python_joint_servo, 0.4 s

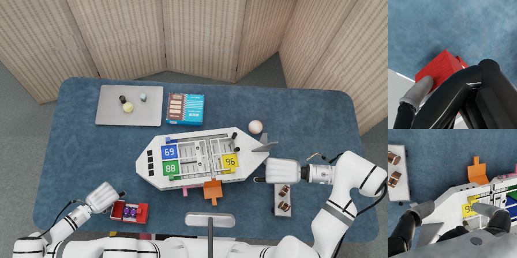R joints 68 -54 -47 -81 -120 106 -2, 261 -199 279, -1 26 -97, -2 97 26, 53, tips 2 90 131, -7 136 148, -14 80 85, -30 80 74, -46 82 67. L joints 0 -73 -7 -60 138 78 -4, 202 351 86, -6 -30 -95, 70 -69 18, 53, tips 10 88 132, 27 134 147, 22 86 74, 40 82 70, 57 84 61. Camera -16 50 1337, 40 0 -92, 3 -100 1
right.servo_j([1.187, -0.950, -0.828, -1.409, -2.088, 1.857, -0.041])
right.gripper.move(0.053)
right.move_thumb(0.002, 0.090, 0.131)
right.move_index(-0.007, 0.136, 0.148)
right.move_middle(-0.014, 0.080, 0.085)
right.move_ring(-0.030, 0.080, 0.074)
right.move_little(-0.046, 0.082, 0.067)
left.servo_j([-0.001, -1.273, -0.125, -1.054, 2.400, 1.359, -0.077])
left.gripper.move(0.053)
left.move_thumb(0.010, 0.088, 0.132)
left.move_index(0.027, 0.134, 0.147)
left.move_middle(0.022, 0.086, 0.074)
left.move_ring(0.040, 0.082, 0.070)
left.move_little(0.057, 0.084, 0.061)

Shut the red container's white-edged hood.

right.gripper.move(0.058)
right.move_thumb(0.002, 0.091, 0.131)
left.servo_j([0.024, -1.190, -0.139, -1.309, 2.375, 1.231, 0.044])
left.gripper.move(0.059)
left.move_thumb(0.010, 0.089, 0.131)
left.move_little(0.057, 0.084, 0.062)
